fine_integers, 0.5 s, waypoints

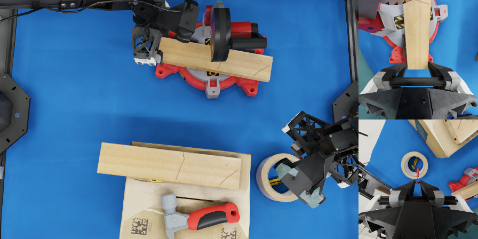R -98 -256 124, -6 4 -100, 72 69 -2, 13. L 169 50 58, -6 -27 -96, -98 19 1, 60. Camera -178 7 784, 23 0 -97, 2 -100 1
-9841,-25559,12404,-12091,-28166,-223,1296,16932,5024,5821,18562,-22416,2562,6039

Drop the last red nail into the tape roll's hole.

-12073,-24843,10995,-11019,-29255,9,0,16969,4952,5874,18632,-22450,2501,4500
